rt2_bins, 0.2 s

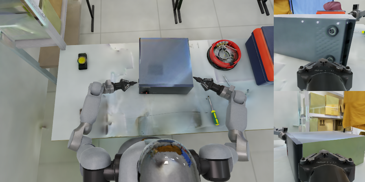R 501 -336 134, 56 83 -5, 83 -56 0, 0. L 521 53 38, 26 -91 -33, -96 -27 1, 0. Camera 65 59 1228, 31 -1 -95, -5 -100 -1

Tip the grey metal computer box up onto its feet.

0 126 129 129 128 127 127 255 128 126 128 128 128 128 255
